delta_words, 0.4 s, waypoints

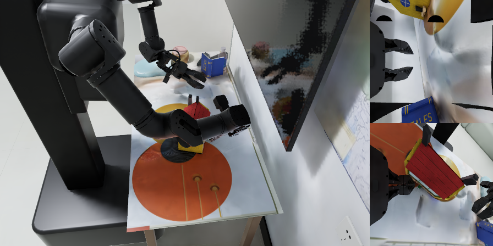R 123 973 861, -35 87 34, 86 16 48, 0. L 98 943 1231, 86 48 -18, 24 -7 97, 47. Camera 1032, 0 71 70, 100 0 0

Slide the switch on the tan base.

R left 3 down 7 near 1 tipleft 1 L right 9 up 4 away 23 tipnear 1 ccw 17 tipright 2 open 1
